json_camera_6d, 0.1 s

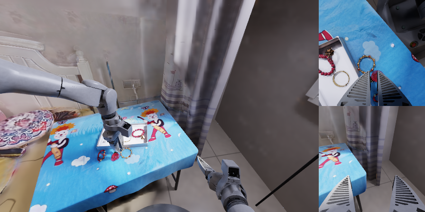R 251 258 609, 12 -14 98, 99 8 -11, 119. L -216 233 698, 0 81 59, -34 55 -76, 20. Base. Camera 670, 0 -81 -59
{"right": {"position": [0.251, 0.258, 0.609], "rotation": [0.062, -0.988, -0.144, 0.991, 0.078, -0.108], "gripper": 0.119}, "left": {"position": [-0.216, 0.233, 0.698], "rotation": [0.941, 0.199, -0.274, -0.338, 0.550, -0.763], "gripper": 0.020}, "base": [0.000, 0.000, 0.000]}

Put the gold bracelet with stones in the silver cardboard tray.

{"right": {"position": [0.251, 0.258, 0.609], "rotation": [0.062, -0.988, -0.144, 0.991, 0.078, -0.107], "gripper": 0.119}, "left": {"position": [-0.208, 0.244, 0.700], "rotation": [0.941, 0.199, -0.273, -0.338, 0.554, -0.761], "gripper": 0.029}, "base": [0.000, 0.000, 0.000]}
